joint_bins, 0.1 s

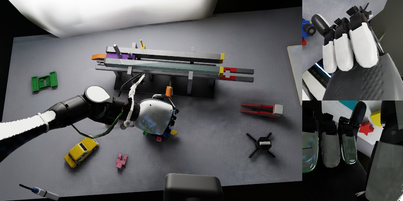R joints -39 -33 74 -29 -28 -22, 392 -493 139, -17 30 -94, -88 38 29, 30, tips 48 101 69, 50 47 74, 23 76 8, 36 74 -7, 49 74 -22. L joints 33 -54 54 94 -43 38, 332 98 85, 1 0 -100, -28 -96 -1, 31, tips 27 -108 64, 26 -51 67, 13 -81 2, 28 -79 -10, 44 -78 -23. Camera 142 22 852, 28 12 -95, 7 -99 -11

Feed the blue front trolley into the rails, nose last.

128 128 128 128 128 128 95 128 128 128 128 128 128 128 128 128 128 128 128 128 128 128 128 128 128 128 128 128 95 128 128 128 128 128 128 128 128 128 128 128 128 128 128 128
